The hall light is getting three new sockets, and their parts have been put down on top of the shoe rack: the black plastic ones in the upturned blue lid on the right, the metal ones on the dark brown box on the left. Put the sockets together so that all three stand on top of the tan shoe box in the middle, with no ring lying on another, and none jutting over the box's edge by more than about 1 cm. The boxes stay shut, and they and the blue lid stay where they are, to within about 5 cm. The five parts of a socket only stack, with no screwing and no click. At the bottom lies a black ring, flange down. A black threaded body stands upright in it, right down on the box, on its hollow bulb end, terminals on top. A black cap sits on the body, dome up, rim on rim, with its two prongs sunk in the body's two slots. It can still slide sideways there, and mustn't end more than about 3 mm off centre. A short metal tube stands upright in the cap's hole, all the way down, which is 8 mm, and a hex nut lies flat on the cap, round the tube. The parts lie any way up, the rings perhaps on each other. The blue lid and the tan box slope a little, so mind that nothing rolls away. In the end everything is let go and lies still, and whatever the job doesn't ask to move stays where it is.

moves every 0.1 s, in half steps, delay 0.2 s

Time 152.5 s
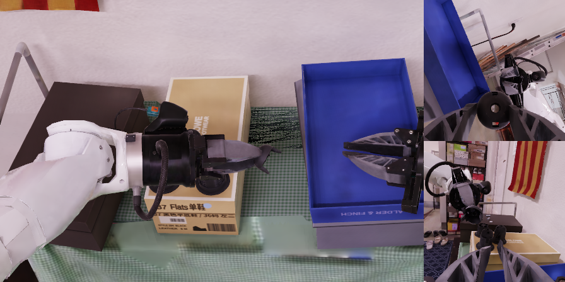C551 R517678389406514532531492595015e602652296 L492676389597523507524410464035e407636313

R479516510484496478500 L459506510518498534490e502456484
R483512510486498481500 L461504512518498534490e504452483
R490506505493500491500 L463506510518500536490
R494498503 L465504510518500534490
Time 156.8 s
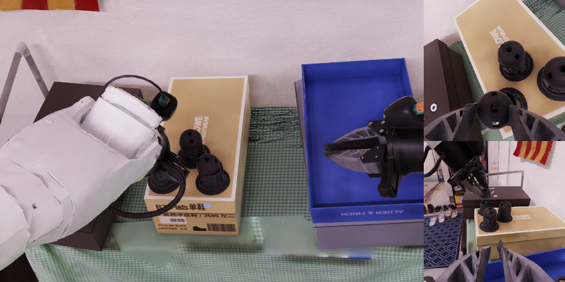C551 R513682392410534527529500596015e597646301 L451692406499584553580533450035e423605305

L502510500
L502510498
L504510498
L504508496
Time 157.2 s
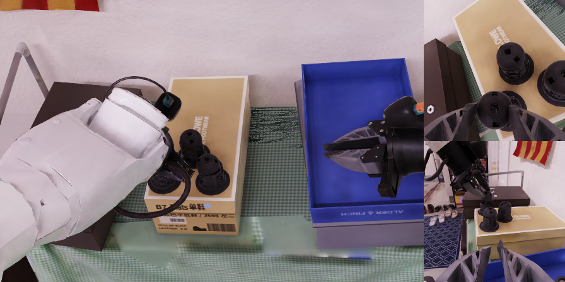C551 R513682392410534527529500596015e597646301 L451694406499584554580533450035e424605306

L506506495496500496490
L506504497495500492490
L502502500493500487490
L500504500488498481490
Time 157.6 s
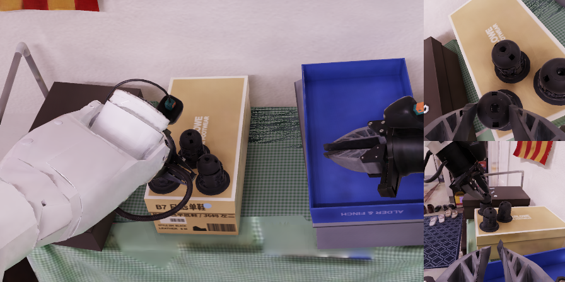C551 R513682392410534527529500596015e597646301 L453695405501585552580531449035e423606307

L496502502486498477490
L496502502485498475490
L492504503485496475490
L494506503486496477490
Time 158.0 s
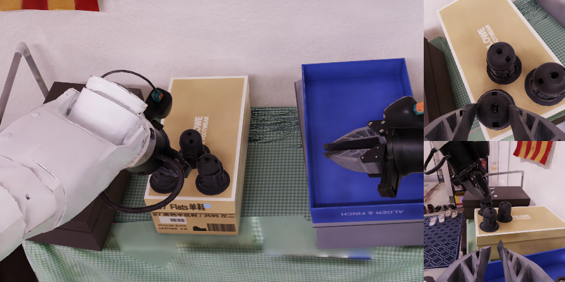C551 R513682392410534527529500596015e597646301 L453695405514589543584512447035e421609308

L494506503488498481490
L494508503492498485490
L492508503495498492490e509502505
L492508503e515494505
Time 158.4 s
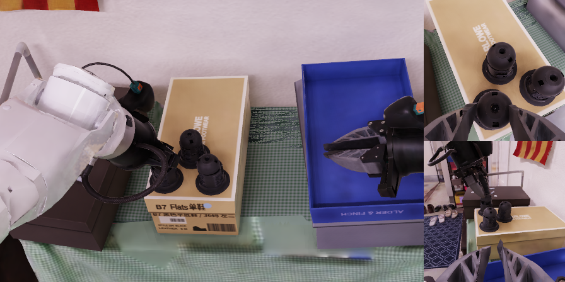C551 R513682392410534527529500596015e597646301 L452695406526589537585496447035e419612309

L492506501
L494506499
L496506498
L496506498
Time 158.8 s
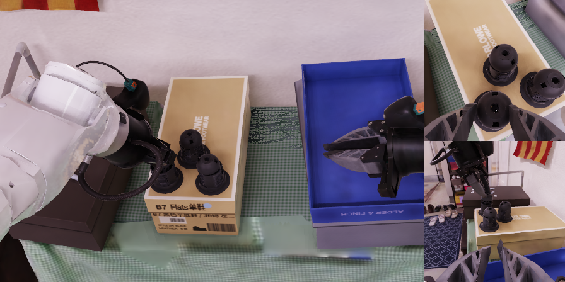C551 R513682392410534527529500596015e597646301 L452695406528589536585495448035e420612310

L496506498
L496506498
L496506498
L496504498
L498504498
L498504498
L498504498
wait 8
L498496500
L498490500
L496476496505500506490
L495462494507502511490
L499454488514504517490
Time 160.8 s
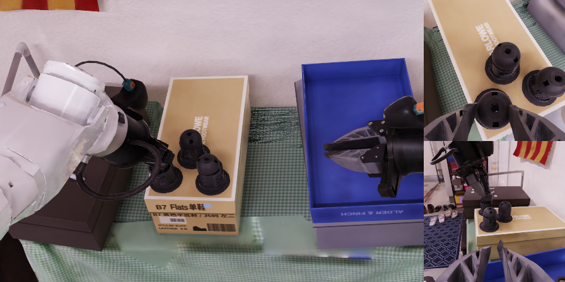C551 R513682392410534527529500596015e597646301 L450695406525590536586497448035e420611309

L497452486518504522490
L500470482516504522490e514456462
L501482488516504518490e517464472
L503490488512506515490
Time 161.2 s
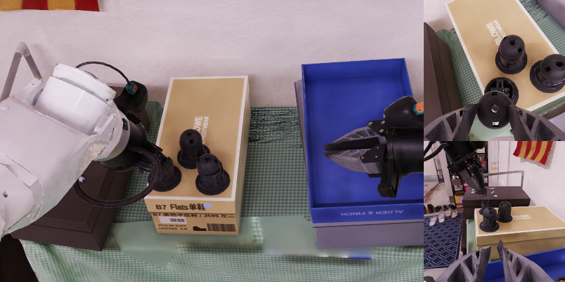C551 R513682392410534527529500596015e597646301 L447690403511589544584516448035e420605304

L505488493507504507490
L506492495507502505490
L504496498509502507490
L506500495507504507490
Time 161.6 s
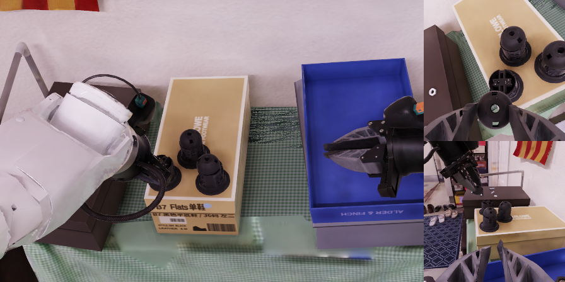C551 R513682392410534527529500596015e597646301 L446690400503587549581526448035e422601301

L506500495507502505490
L508494499
L510490501
L511488505
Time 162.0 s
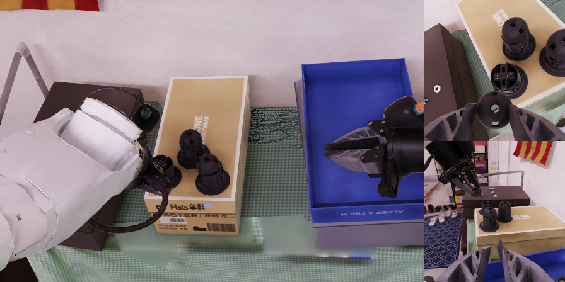C551 R513682392410534527529500596015e597646301 L445692399499586551579532448035e422600300

L511488505
L511488505
L508490503
L506494501
L504496502
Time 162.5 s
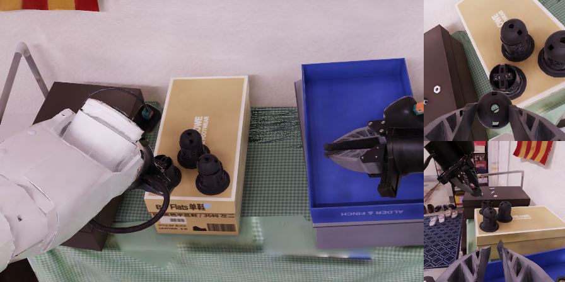C551 R513682392410534527529500596015e597646301 L445691399499585552579532448035e423600300

hold
hold
hold
hold
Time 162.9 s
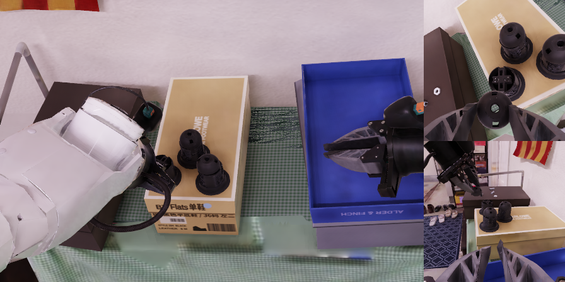C551 R513682392410534527529500596015e597646301 L446691399500585552579532448035e423600300

L507502509502502500490
L514504521504504500490
L519510528506506499490
L519514528506504497490
L512512517
L507512513502502500490
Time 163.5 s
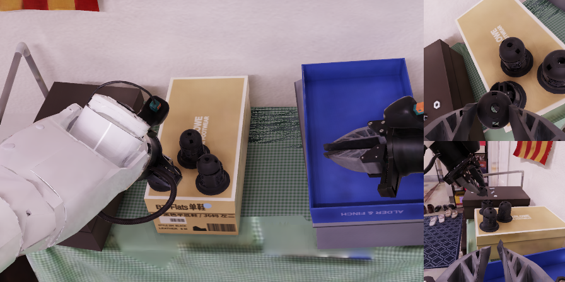C551 R513682392410534527529500596015e597646301 L450691405503583556578533447035e424602302

L507514513
L505512508
L500510502
L498510500
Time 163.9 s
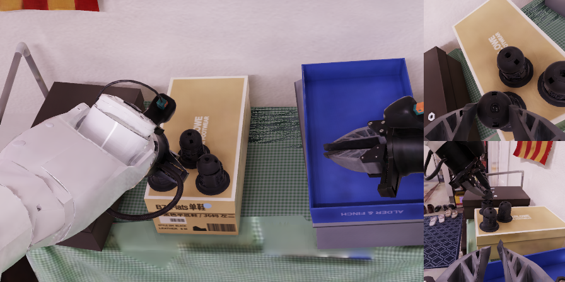C551 R513682392410534527529500596015e597646301 L451693407504582557578533447035e425603305

L498514500
L498514498
L500510496
L502508496
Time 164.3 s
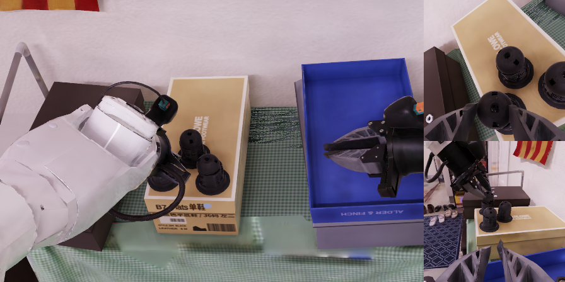C551 R513682392410534527529500596015e597646301 L451694408504582557578533447035e425604305

L504506496498500496490
L504506496495500494490
L500506498491500487490
L498506498488498481490
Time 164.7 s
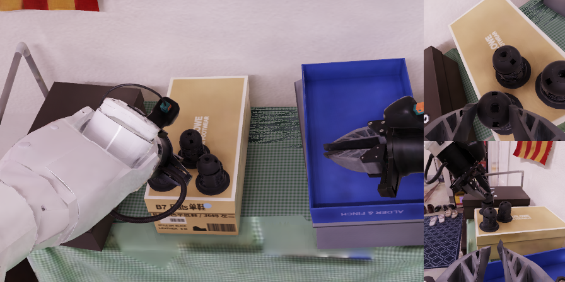C551 R513682392410534527529500596015e597646301 L453695407506583556578531446035e424604306

L492506501488496479490
L494506501486498477490
L492506503484498478490
L490506503484496478490
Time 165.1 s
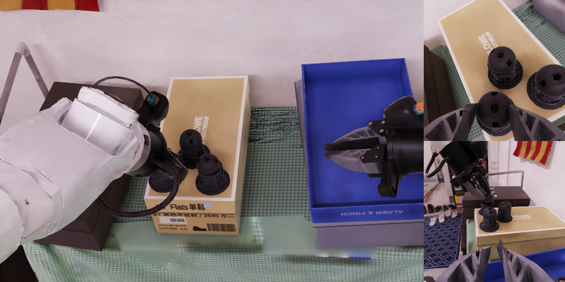C551 R513682392410534527529500596015e597646301 L453695406519586548582513444035e422607307

L492508503488496481490
L492510501491498487490
L492510501495500492490
L490508503
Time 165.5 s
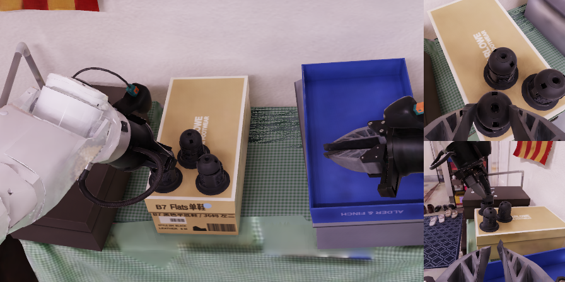C551 R513682392410534527529500596015e597646301 L453695407530587540583497444035e419611309

L494506501
L496504500
L496504500
L498506498
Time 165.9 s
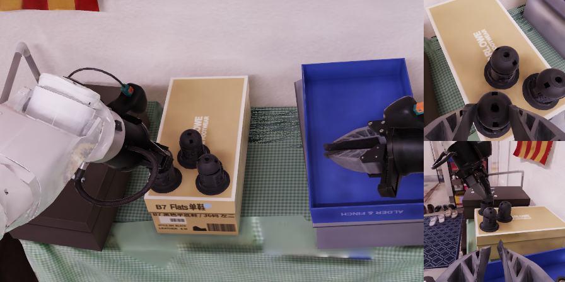C551 R513682392410534527529500596015e597646301 L452696407531586540583496444035e419612309

L498504498
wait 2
L498494500
L500488500
L500474496496498496490
L497462494493498493490
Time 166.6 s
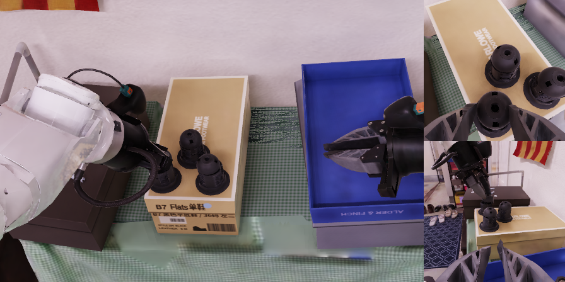C551 R513682392410534527529500596015e597646301 L451696407531587539583495445035e419612309

L493460489490500483490
L488464479487500475490
L480482480485496475490
L482498484488496479490
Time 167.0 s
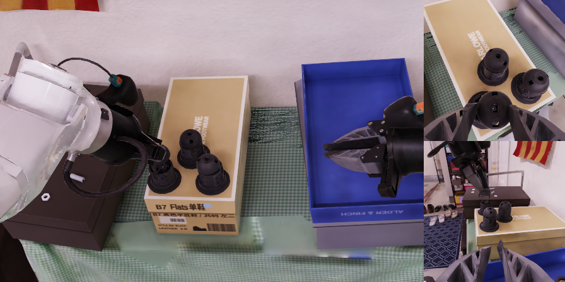C551 R513682392410534527529500596015e597646301 L451689403541585532582481445035e417612308

L486508485488498483490
L491508489493498491490
L493508495495498492490
L495508492495500492490e505502506
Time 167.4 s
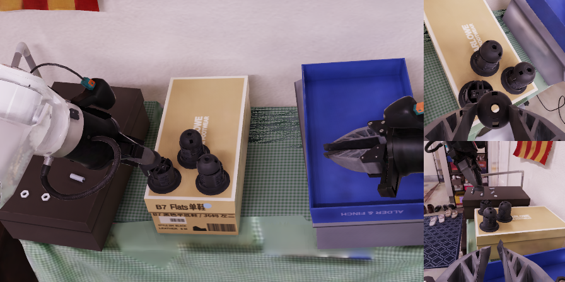C551 R513682392410534527529500596015e597646301 L449689400551582526579467449035e414615308

L493512491493500493490e505502506
L495512490493500493490
L497508494495498494490
L496506498
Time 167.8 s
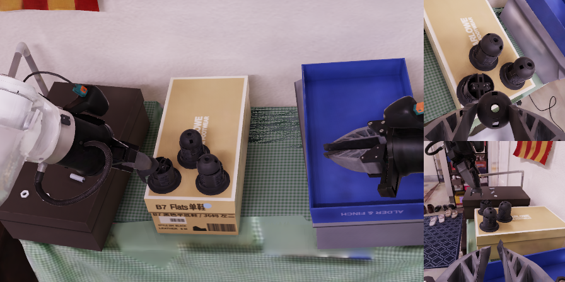C551 R513682392410534527529500596015e597646301 L448691399556580523577460450035e414616309

hold
hold
hold
hold
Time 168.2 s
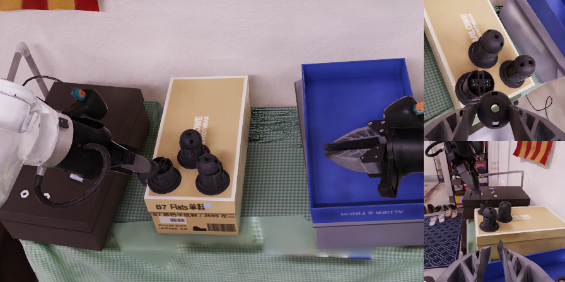C551 R513682392410534527529500596015e597646301 L448691398557579523577459451035e413617309

L503502512502496500490
L506502521502492498490
L511504529502490498490
L513506533502488500490
L510506519500494500490
L509506511500496500490
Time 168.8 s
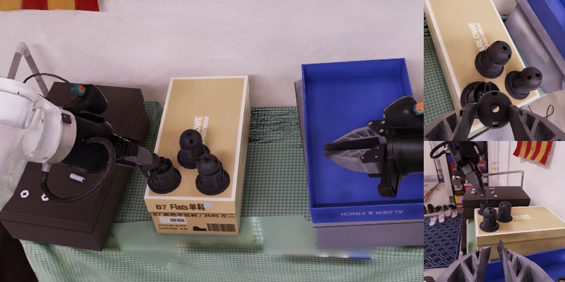C551 R513682392410534527529500596015e597646301 L449692404555578529580459457035e414618311

L507508513502494500490
L507508509
L506510501e515498509
L506508499e515496507
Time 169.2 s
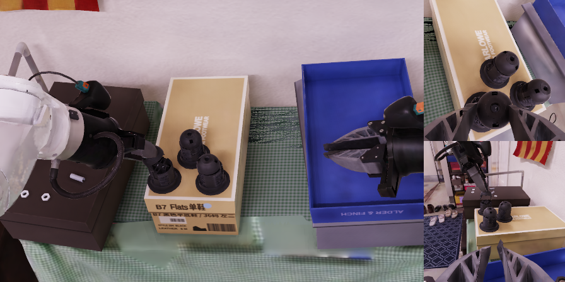C551 R513682392410534527529500596015e597646301 L450694406554578531582459460035e415619312

L502510498
L500504500
L498502502
L498502502500502504490
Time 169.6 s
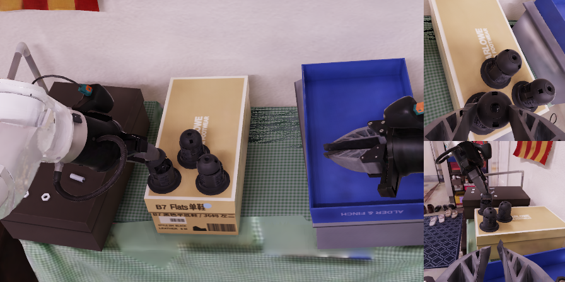C551 R513682392410534527529500596015e597646301 L450695406555578531582459459035e417619313

L498502502503502508490
L500502502507502513490
L502500500510502519490
L506496497512502523490
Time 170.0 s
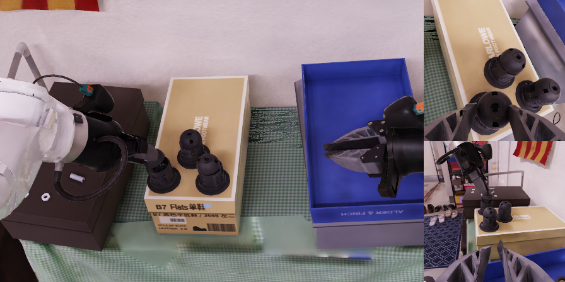C551 R513682392410534527529500596015e597646301 L449697407550580533584465458035e418617312

L508494499513502525490
L510494497512504523490
L510496499513504525490
L506498497510502519490
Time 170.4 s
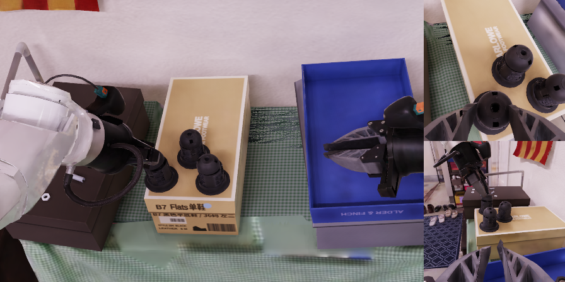C551 R513682392410534527529500596015e597646301 L449697407536584540588483455035e419612310

L508498497507504513490
L506500497505502508490
L508498497
L506498497
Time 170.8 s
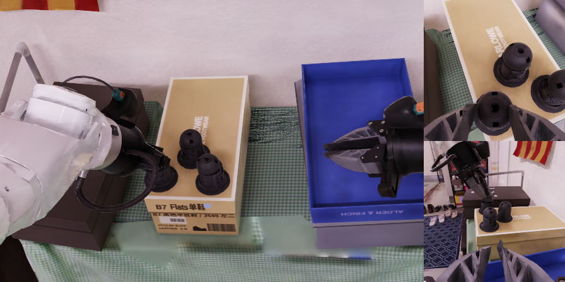C551 R513682392410534527529500596015e597646301 L450697407527586544588496454035e421609308

L504496500
L504496500
L502496500
L502498500
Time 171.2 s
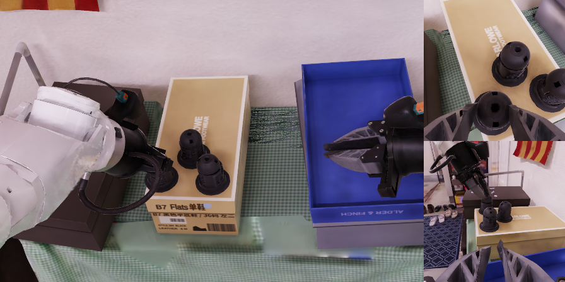C551 R513682392410534527529500596015e597646301 L450697407527585544588496453035e422608308

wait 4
L500502500
L500504500
L500506498
L500508498
L500506498498500500518
L498506498498500500518
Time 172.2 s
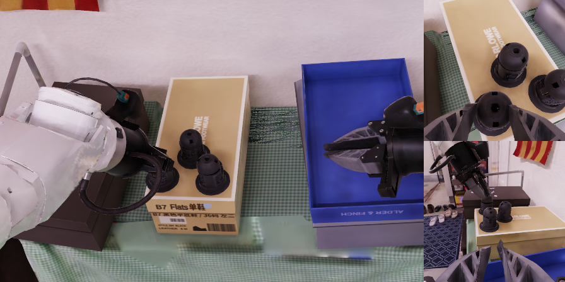C551 R513682392410534527529500596015e597646301 L450697407527585545588496453035e422608308

L500504498500500500512
hold
hold
hold
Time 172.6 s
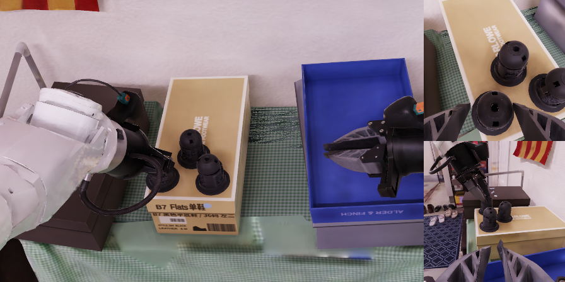C551 R513682392410534527529500596015e597646301 L450698406527586544588496453051e422608308

hold
L496490496
L493480493
L483464492500496500463
L473454491500494500463
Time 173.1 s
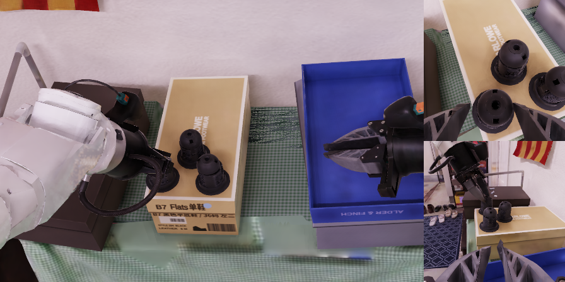C551 R513682392410534527529500596015e597646301 L450696406527586544588496453051e421607306

L452462505504486500477
L437476516504480500495
L441486516502482500500
L442492520504480500500
